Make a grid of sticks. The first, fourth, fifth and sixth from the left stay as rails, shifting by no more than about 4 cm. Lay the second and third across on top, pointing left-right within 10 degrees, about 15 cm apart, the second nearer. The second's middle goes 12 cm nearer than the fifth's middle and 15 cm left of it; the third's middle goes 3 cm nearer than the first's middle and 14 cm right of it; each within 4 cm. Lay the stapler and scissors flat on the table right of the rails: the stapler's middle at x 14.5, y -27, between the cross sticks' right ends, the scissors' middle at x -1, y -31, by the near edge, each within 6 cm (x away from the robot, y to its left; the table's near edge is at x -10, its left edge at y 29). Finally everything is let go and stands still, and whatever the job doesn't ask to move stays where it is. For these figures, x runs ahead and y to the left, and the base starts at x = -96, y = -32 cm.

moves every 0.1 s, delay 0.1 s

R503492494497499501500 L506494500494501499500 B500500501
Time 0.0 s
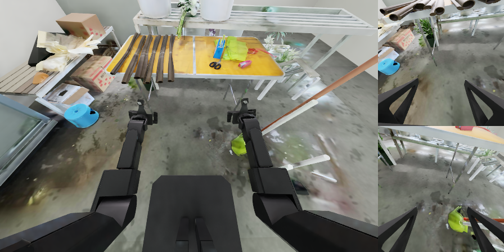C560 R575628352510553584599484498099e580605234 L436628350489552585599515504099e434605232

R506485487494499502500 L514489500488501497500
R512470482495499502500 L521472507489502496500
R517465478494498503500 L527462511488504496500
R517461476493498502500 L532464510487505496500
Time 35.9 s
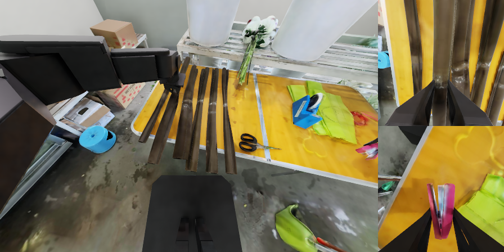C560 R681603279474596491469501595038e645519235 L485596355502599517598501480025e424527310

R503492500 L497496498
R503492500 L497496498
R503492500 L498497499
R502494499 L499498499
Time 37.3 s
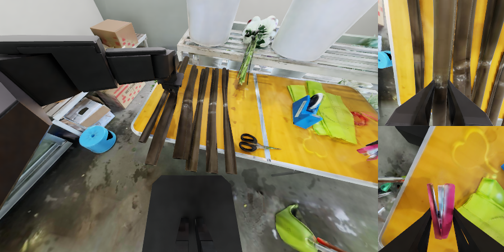C560 R678599277476597494471499596038e646513229 L483595354503598517598500480025e421527309

R465507487 L497500497
R457506483497499502490 L496500497
R470505485497500502490 L496500498
R471505492497500502490 L496500498
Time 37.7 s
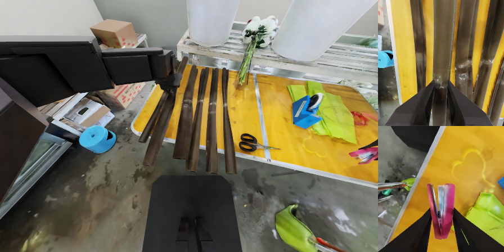C560 R666600274477597495473499596038e645508224 L482595353503598517598500480025e419526309

R466507499498502502490 L495500497
R457505502499500502490 L494500497
R469503502 L495500498
R472500509500500502490 L496500497
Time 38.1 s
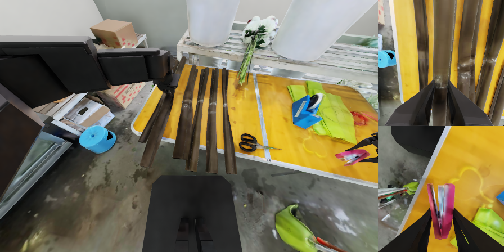C560 R654602273476597493475501597038e645507223 L479595353503599517598500481025e417526308

R471500517500503501490 L495500496
R462501525501501503490 L493500496
R466504522502499504490 L494501498
R468504521502499503490 L494501498
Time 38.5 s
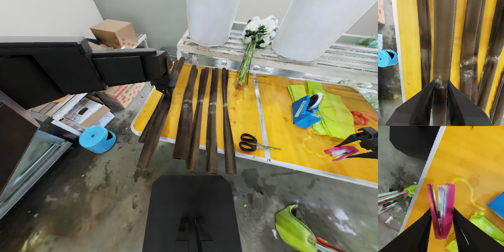C560 R647601277478597493480503598038e645508224 L477595351503599517598500481025e415526307

R468502521500502502490 L493501496
R462502528501501503490 L491501495
R467504523502499503490 L494501497
R470503520501499503490 L495501497
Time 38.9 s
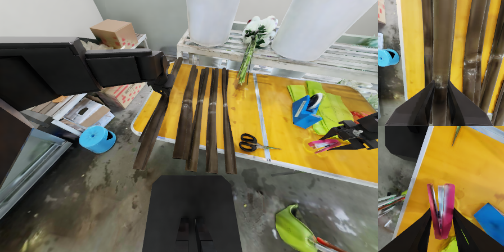C560 R635602286477597495483501598038e646514229 L474594350503599517598500481025e412526305

R468501519500502502490 L494501497
R462502528502501502490 L491501496
R471502521501500503490 L493501497
R473502520500501503490 L493501497
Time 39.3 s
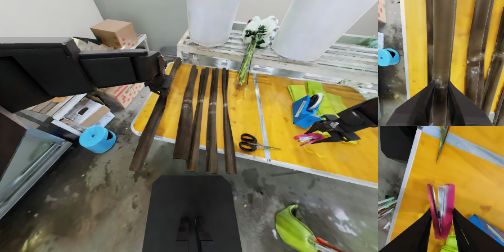C560 R624602293477597495484501599038e645519235 L471594349503599517598500481025e409525304

R471502521 L493502496
R466503529501502502490 L491502496
R474503522501503503490 L494501497
R479503520501503502490 L494501497
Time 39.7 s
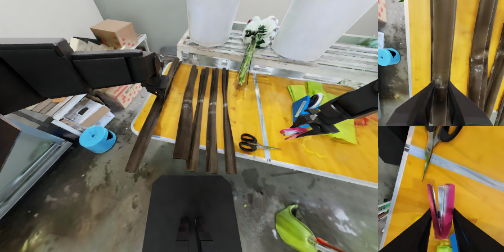C560 R613603300476597495485501599038e644525242 L468594348503599517598500481025e407525302

R476502521500504501490 L493502496
R468504525500503502490 L490502496
R474507516498502502490e492503525 L493502497
R477507515498502501490e491500524 L493502497
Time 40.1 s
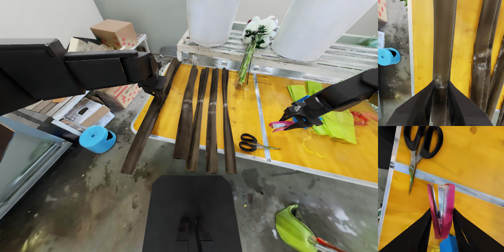C560 R604602307475597499489499599038e642528248 L466594347504599517598500481025e404525301

R475505518498503500490 L493502496
R467506522498502501490 L491502495
R473506516 L493502496
R477505516499502501490 L493502497e494505495
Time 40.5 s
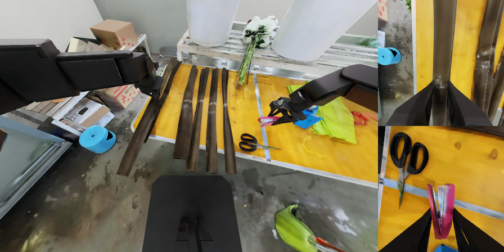C560 R593603315475597499492499600038e638528258 L462593346504598517598500481025e401524299

R474505519499504501490 L492502496e493505494
R467505523499503501490 L492502495
R472505516 L495502495
R479515513 L493499496
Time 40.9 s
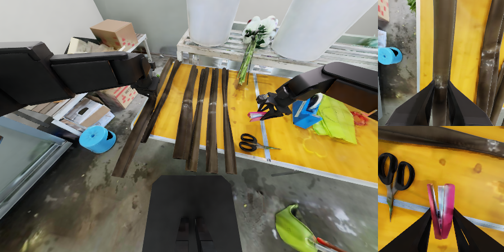C560 R584603322475597500495499600038e634531266 L459593345503598517598500481025e398525296

R482525514498503500490 L489497495
R486530509498502500490 L486493496
R492532498496500500490 L489490497
R500523495496502500490 L492485500
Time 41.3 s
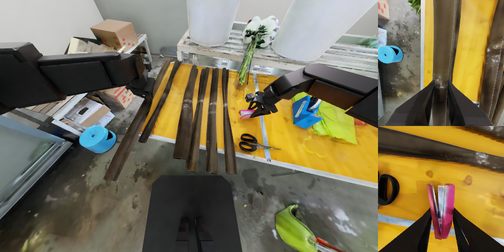C560 R578607328474597503497496600038e630534272 L455593343503599516598500481025e395524294

R501513498 L494483501
R498508499498500500527 L496482502
R499508499498500500527 L497482502
R498497499498501500524 L498482502
